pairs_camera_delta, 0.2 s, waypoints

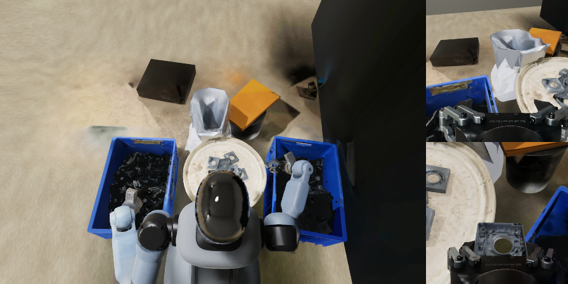R 380 148 1503, -26 3 97, 88 -41 25, 82. L -312 192 1254, 22 -42 88, 96 27 -12, 103. Camera 1471, 2 -48 -87

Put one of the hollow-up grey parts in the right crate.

R: position x=+35 y=+4 z=+4 rotation rx=+0.4 ry=+1.0 rz=+1.7 grip=-41
